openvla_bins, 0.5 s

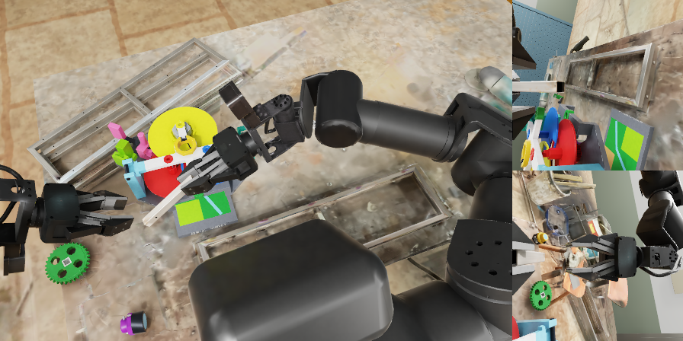R -119 22 673, -84 54 0, -42 -66 62, 15. L -233 73 651, 78 7 62, -43 -66 61, 38. Camera 877, 0 -52 -86

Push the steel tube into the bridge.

141 103 126 129 128 126 0 143 108 131 134 138 119 92
